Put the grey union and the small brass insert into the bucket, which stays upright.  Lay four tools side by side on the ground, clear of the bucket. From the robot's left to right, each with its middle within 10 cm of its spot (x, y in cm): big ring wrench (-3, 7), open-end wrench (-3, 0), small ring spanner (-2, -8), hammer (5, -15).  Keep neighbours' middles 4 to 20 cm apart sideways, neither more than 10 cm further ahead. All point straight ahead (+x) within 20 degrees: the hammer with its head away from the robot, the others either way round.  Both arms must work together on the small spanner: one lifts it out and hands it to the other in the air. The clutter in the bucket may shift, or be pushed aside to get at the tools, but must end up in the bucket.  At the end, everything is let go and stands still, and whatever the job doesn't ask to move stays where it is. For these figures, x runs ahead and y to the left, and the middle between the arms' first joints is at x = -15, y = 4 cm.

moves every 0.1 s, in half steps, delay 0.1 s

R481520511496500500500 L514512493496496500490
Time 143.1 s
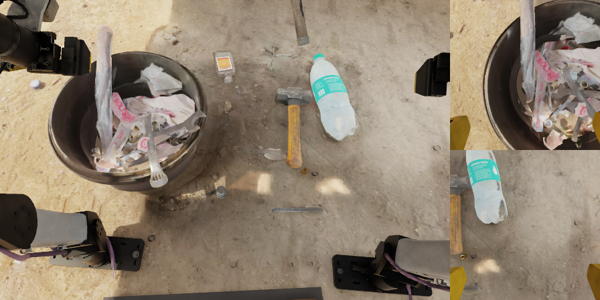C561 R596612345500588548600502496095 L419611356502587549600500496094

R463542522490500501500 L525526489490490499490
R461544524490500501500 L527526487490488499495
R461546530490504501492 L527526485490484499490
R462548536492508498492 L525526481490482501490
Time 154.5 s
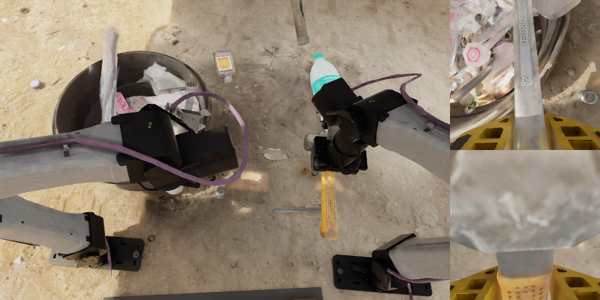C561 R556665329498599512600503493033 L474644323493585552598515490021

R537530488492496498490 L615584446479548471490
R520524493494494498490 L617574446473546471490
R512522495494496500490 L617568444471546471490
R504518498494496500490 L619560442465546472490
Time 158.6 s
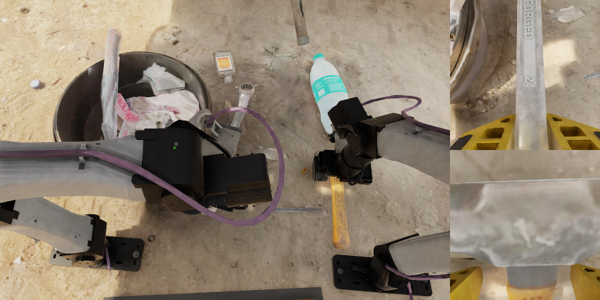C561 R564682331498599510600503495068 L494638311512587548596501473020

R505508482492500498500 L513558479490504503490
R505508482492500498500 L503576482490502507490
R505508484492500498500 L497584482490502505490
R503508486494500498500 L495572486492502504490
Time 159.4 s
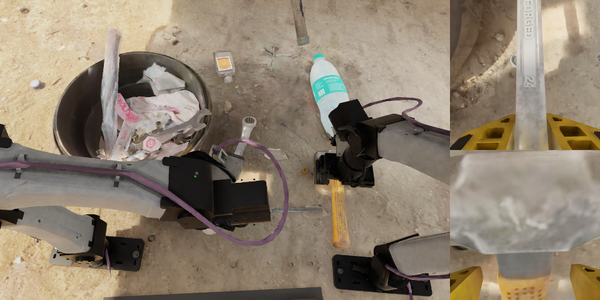C561 R565681328499600506600501495068 L494658307511591539595502470020

R502424508 L482560493
R524418503 L464564496496498500490
R544420494 L452560498
R561430483 L454544500498496498490
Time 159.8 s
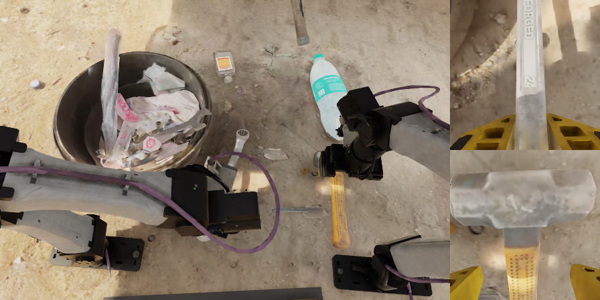C561 R567672329498600509600502494068 L490668305509592537595503470020

R565436477 L458538504500494496490
R559440479498494500500 L466538506500494496490
R551444483500492500500 L470538508500494498490
R539450488500490500500 L476534507
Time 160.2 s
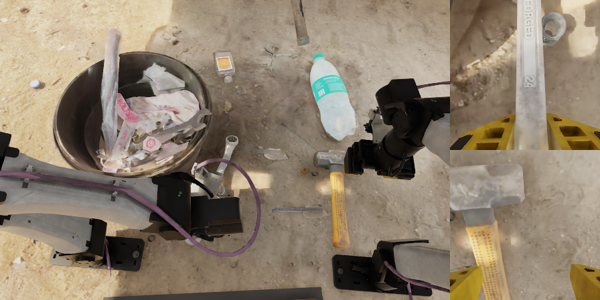C561 R578663326499600508600501491068 L484674305509593537595502470020

R532458490502490502500 L482530505
R524462495502492502500 L486528505
R520466497502492502500 L488526505500494498490
R514468501504494502500 L486524503
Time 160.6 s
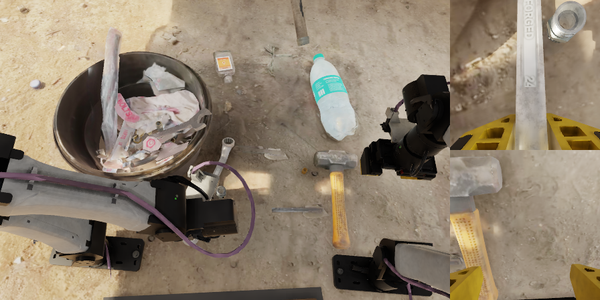C561 R585659324499600506600501492068 L483677306510592537596501471020

R512470503504494502500 L482526503
R508476504506496500500 L480526501498496506490
R502478508506496500500 L478530499498496506490
R500480508506498500500 L476534499496496508490
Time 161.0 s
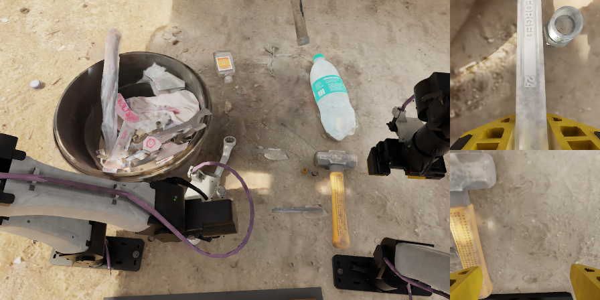C561 R587657323499600506600502494068 L484678306513592538596498472020

R501482510506498500500 L474538499496496508490
R501482510506498500500 L472536497495496510490
R501482512508498500500 L470534496495496510490
R501486510506500502500 L470530494493496512490
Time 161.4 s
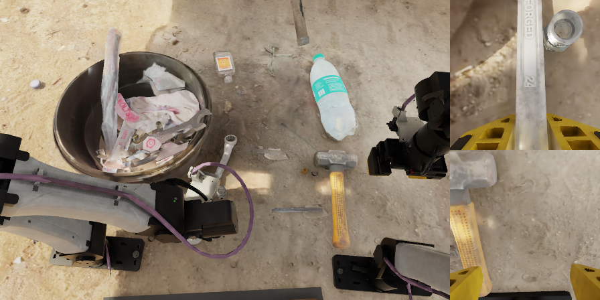C561 R587656323499600506600501495068 L485679307514591540596497472020

R498492506 L468530494493496512523
R498496502 L468530492493496512523
L468530492493496512520
L472524491493498510500
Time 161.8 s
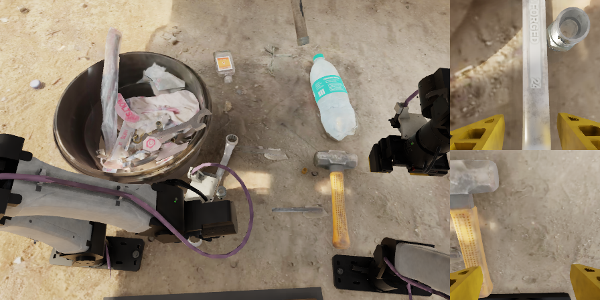C561 R587655324498600508600502495068 L484681307513591539596498472041

L482512495494498506500
L490504497
L492502498
L494502500
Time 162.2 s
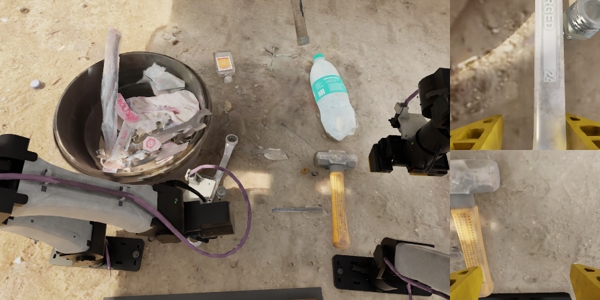C561 R587655324498600508600502495068 L482683306511592537596499473042

L494502500
L494500500
hold
hold
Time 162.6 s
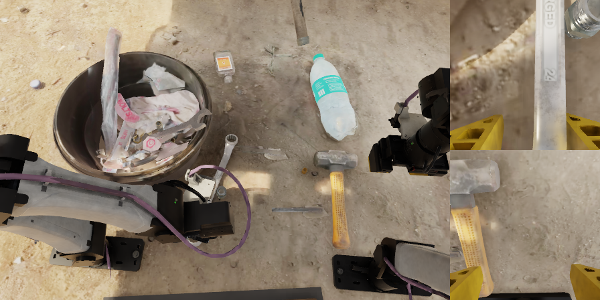C561 R587655324498600508600502495068 L482683306510592537596500474042

hold
L500478500
L506456498
L514440497498514504500
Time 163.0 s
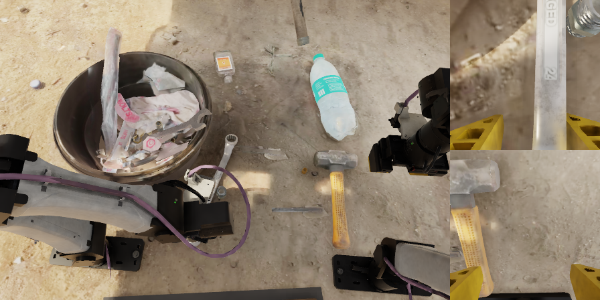C561 R587655324498600508600502495068 L481683306509593537596501474042

L528430499496528502500
L528444499492542504500
L526460499490550508500
L526472499488556509500
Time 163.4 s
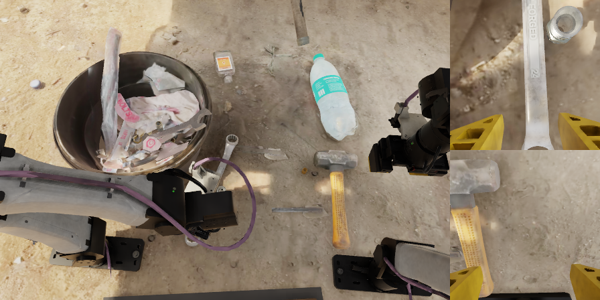C561 R587655324498600508600502495068 L482675306509594533593503464042

L530476496486560509500
L534478496486564507500
L536480496486564505500
L536484498488564505500
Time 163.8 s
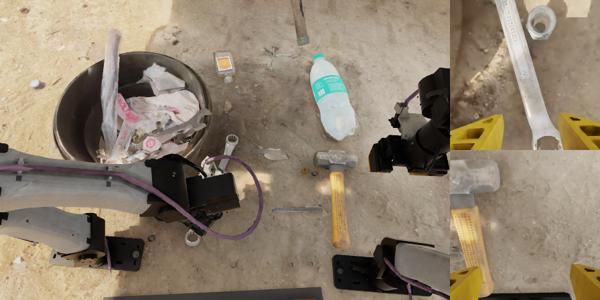C561 R587655324498600508600502495068 L484673307510596524582506442042

L536484498488564505500
L538484502488566505500
L540482504488566503500
L538484506490566503500
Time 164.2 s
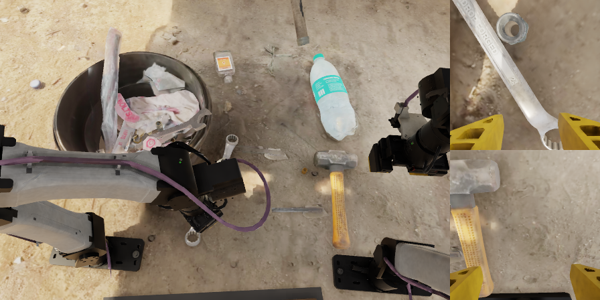C561 R587655324498600508600502495068 L486672307509599515563506422042

L536484508490566503500
L537486510492566502500
L535486516492566500500
L535488520494566500500
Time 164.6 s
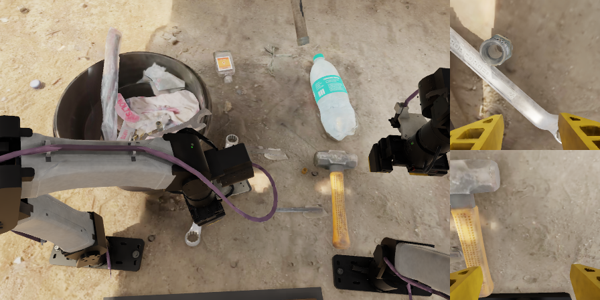C561 R587655324498600508600502495068 L488671309507600507539504408042

L535488524494566500500
L535490528496566498505
L534490530496566498505
L529490521498550496500
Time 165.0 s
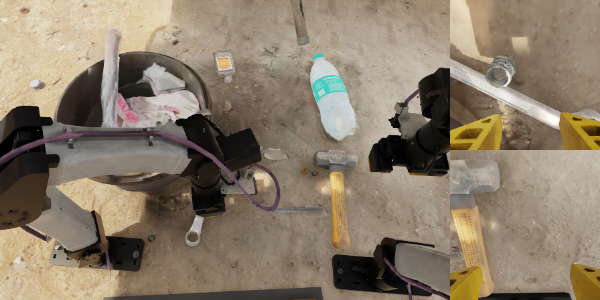C561 R587655324498600508600502495068 L490671313504600503512502401045

L531488518498546496500
L529486517498542496500
L531486520498538496500
L529488517498532494500
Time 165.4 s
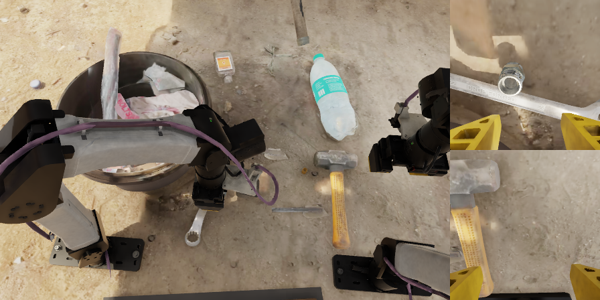C561 R587655324498600508600502495068 L492671316502600501492501400046

L527490515498528494500
L527490515498526496500
L531490516498526496500
L531492514498522496500
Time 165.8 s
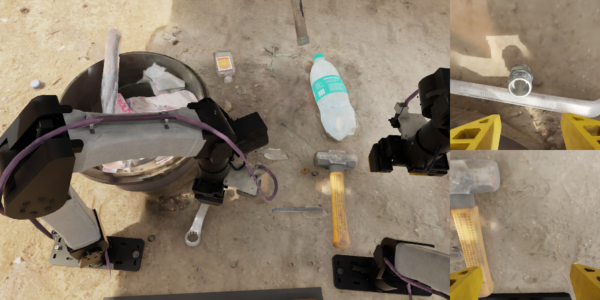C561 R587655324498600508600502495068 L493670318500600500480500402046

L525492511500516494500
L520494507500512494500
L520494505500508492500
L522492505500506492500
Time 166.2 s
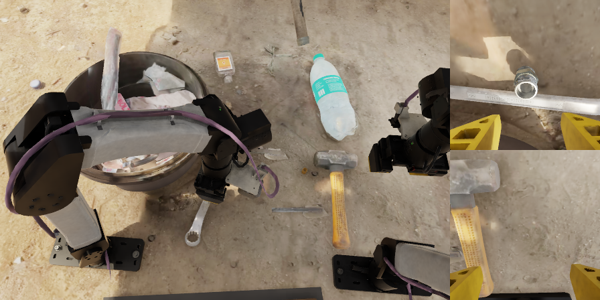C561 R587655324498600508600502495068 L494670319499600499474499403046

L522492505500504492500
L522492503500504492500
L520494503500504494500
L514498501
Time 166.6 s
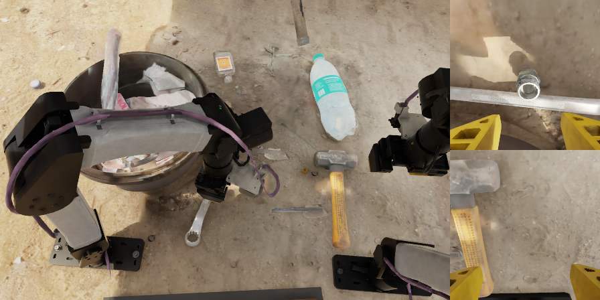C561 R587655324498600508600502495068 L495669320501600500473500404046

L510500501
L506500500
L506500500
L504500502
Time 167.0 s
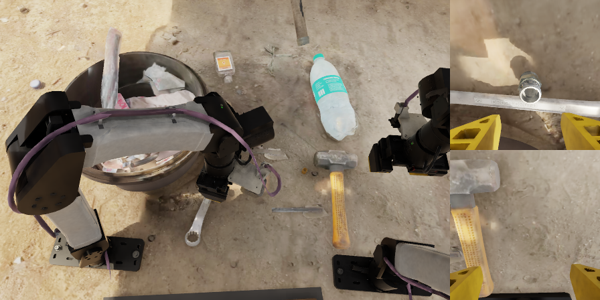C561 R587655324498600508600502495068 L496669320502600499472500404046

hold
hold
hold
hold
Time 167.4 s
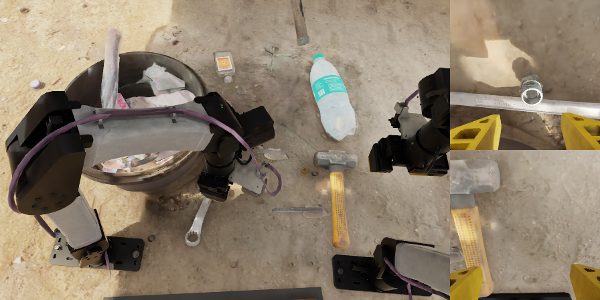C561 R587655324498600508600502495068 L496669320502600499472500404046

hold
L500530496
L500558494
L495574490
L493576490
L500552494
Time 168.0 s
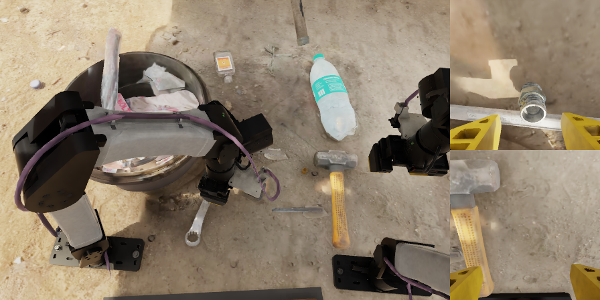C561 R587655324498600508600502495068 L496677320502600499472499404046

L504532496
L502516496
L498510494
L492508490498500502460
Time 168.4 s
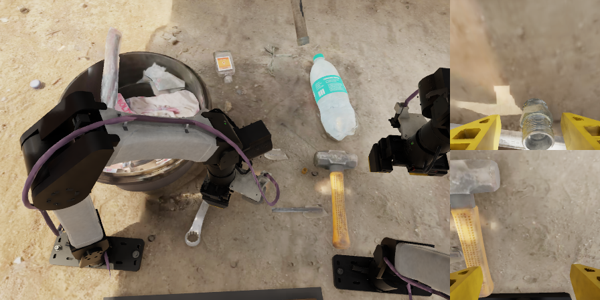C561 R587655324498600508600502495068 L497681320504600500472501404046

L490506491498500502460
L488506491498498504474
L483512489496498506482
L483510489498498506482
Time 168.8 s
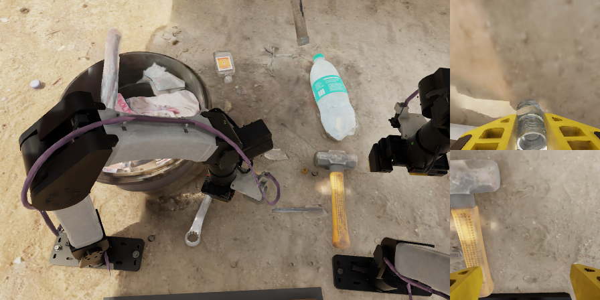C561 R587655324498600508600502495068 L498680320505600500472502404020

L483510489498498506482
L489482487496498506490
L493454486498498506490
L497420486
L508392492
L506410498
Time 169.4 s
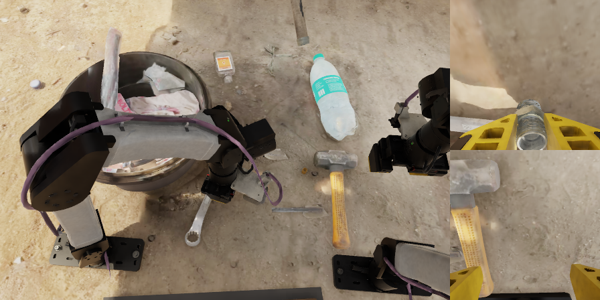C561 R587655324498600508600502495068 L498675319502600499471499404020

L494440496
L486470493
L488480495
L494480498
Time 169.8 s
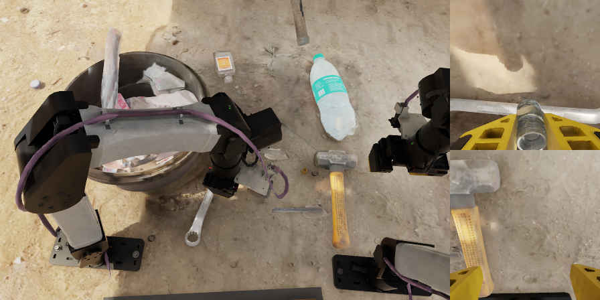C561 R587655324498600508600502495068 L499668319502600499472499404020

L498480500
L500480500
L504482502
L504488504
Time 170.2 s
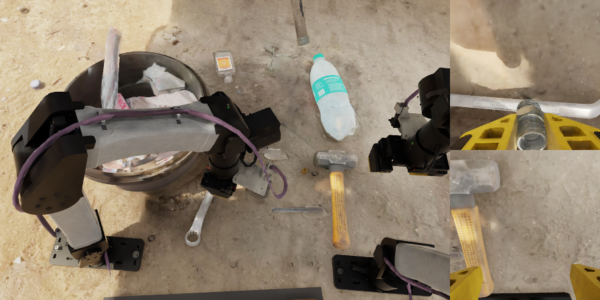C561 R587655324498600508600502495068 L498667318501600498472499404020

L502496504
hold
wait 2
L494468502498496496490
L486432501498490492490
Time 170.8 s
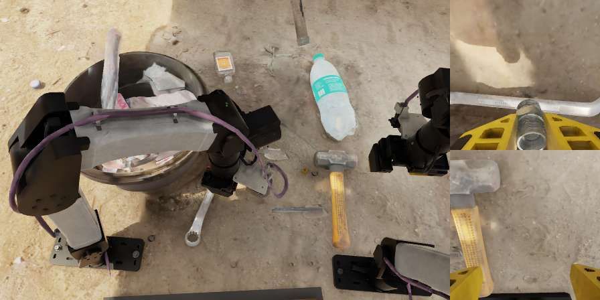C561 R587655324498600508600502495068 L498666318502600499472500404020

L476388501497482486490
L466362504495476480490
L448362509491470480490
L434372511489466481490
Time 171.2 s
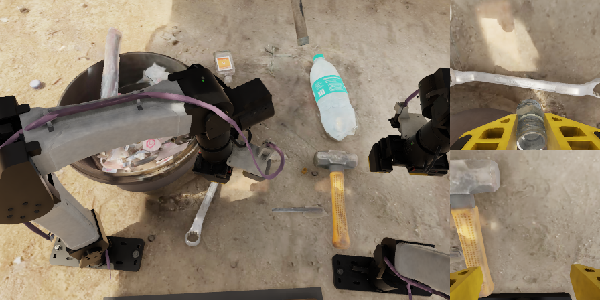C561 R587655324498600508600502495068 L496647320512599503481505402020

L419394522487464481490
L412406533487464479490
L420448544487474483490
L436484549489486485490
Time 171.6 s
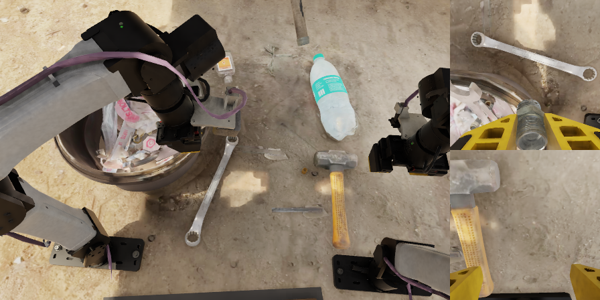C561 R587655324498600508600502495068 L483628327524597506504505400020

L451514553489496489490
L474520539492504490490
L478532541494506492490
L480546549494508492490
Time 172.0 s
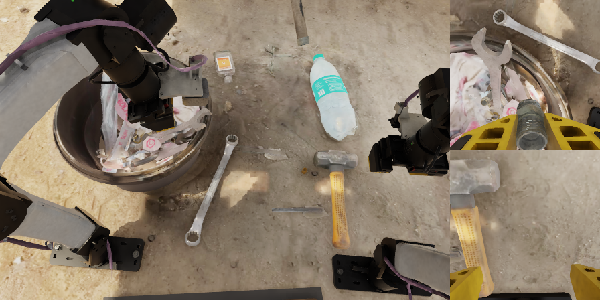C561 R587655324498600508600502495068 L472626336527596507514503401020

L475556563493508490490
L485550559496508492490
L489550559499510490490
L489554561499510490490
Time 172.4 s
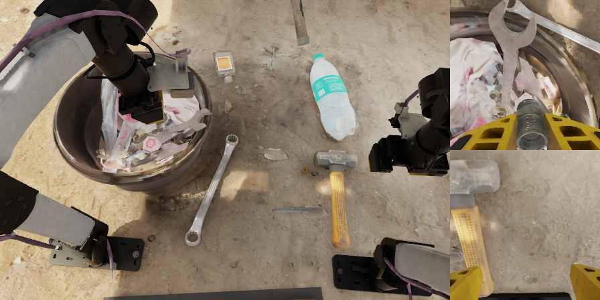C561 R587655324498600508600502495068 L466632343528596505516500401020

L479562569499508490490
L485556561500508492490
L487556561500510492490
L487556563500510492490
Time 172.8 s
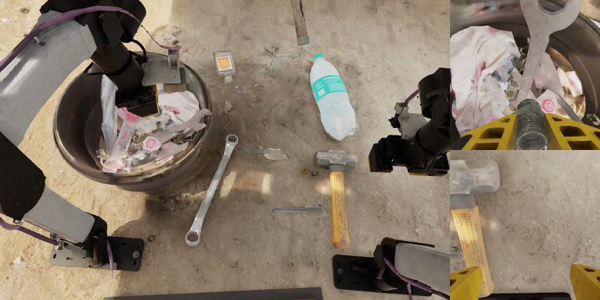C561 R587655324498600508600502495068 L461639352529596505516500401020

L478564571499508490490
L483556559500508492490
L483554559499508490490
L483556559499508490490
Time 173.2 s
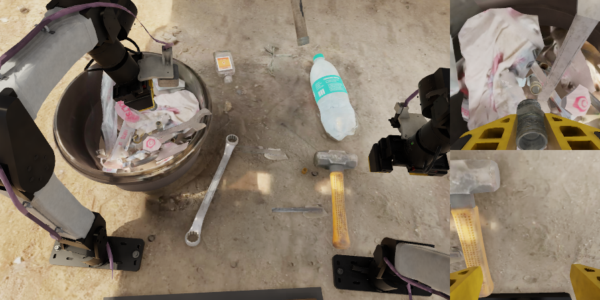C561 R587655324498600508600502495068 L456646360529596504515500401020

L475564569499506490490
L481552561502506492490
L491554553505506490490
L498558542505508490490
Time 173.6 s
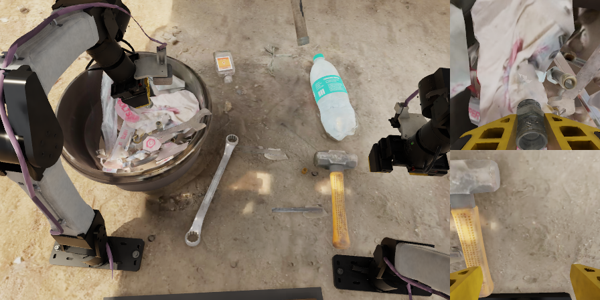C561 R587655324498600508600502495068 L451654368529596503516498401020

L498566536503506490490
L497570526498506492490
L501566516498504492490
L505556510498504492490
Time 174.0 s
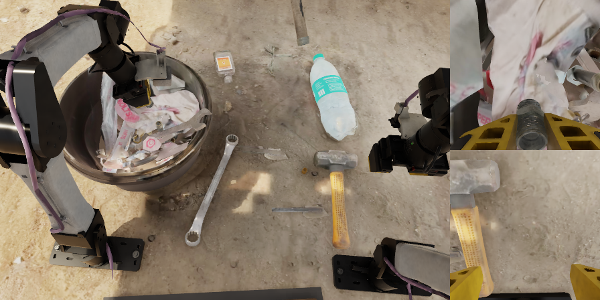C561 R587655324498600508600502495068 L449660373530595505514500401020

L506552504498504492490
L506548504498504492490
L506548502498504492490
L506546502498504492490
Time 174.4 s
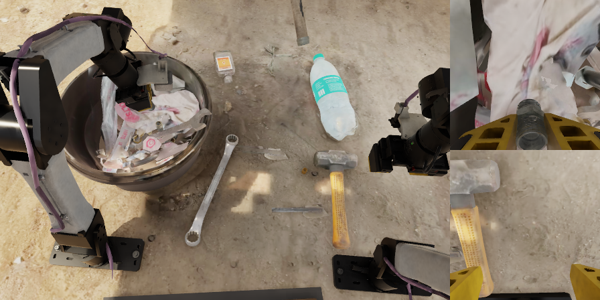C561 R587655324498600508600502495068 L449665373530595505514501401020

L506544502496504492490
L506540500496504492490
L506536500496502492490
L506532496494502492490
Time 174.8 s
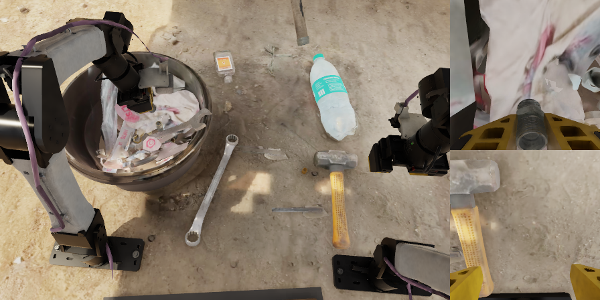C561 R587655324498600508600502495068 L449667374530595506514502401020

L506528496494502492490
L506526496494502492490
L506526496494502492490
L506526496494502492490
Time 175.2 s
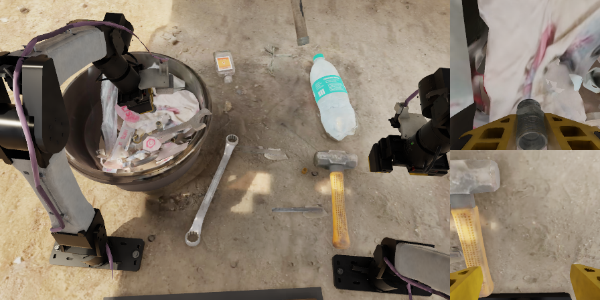C561 R587655324498600508600502495068 L450668374530595506514502401020

L504522496494502494524
L502512496498502494524
L502502500500502496520
hold
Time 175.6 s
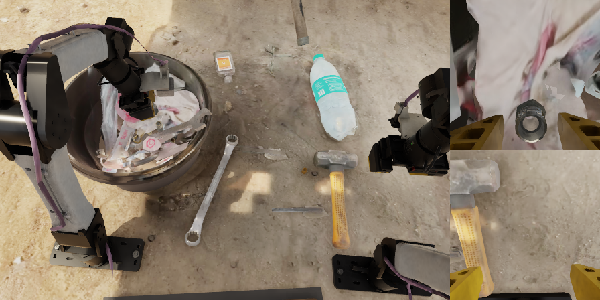C561 R587655324498600508600502495068 L450671374533594504513499401041

hold
hold
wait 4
L500474498
L500448498
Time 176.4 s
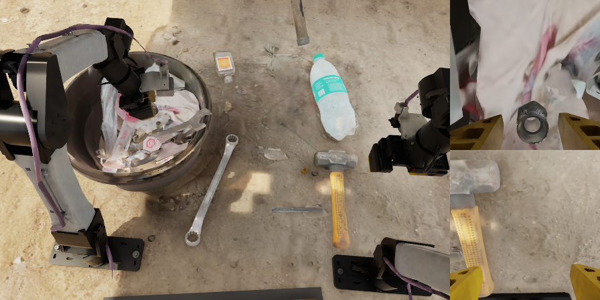C561 R587655324498600508600502495068 L450671374534594504513500401042

L509420480500506496500
L518402459501512490500
L528410428501518484500
L534422418501520480500
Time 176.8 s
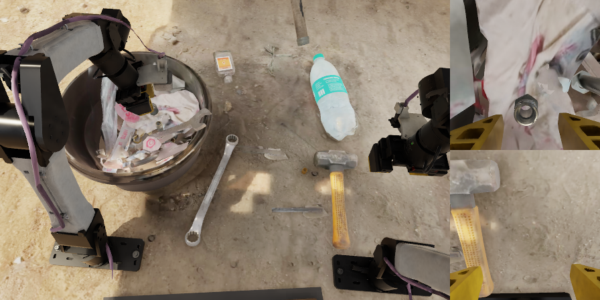C561 R587655324498600508600502495068 L451663372536593503510499401042

L534442422501520480500
L532464428497520482500
L531478440497518486500
L527482449499516490500
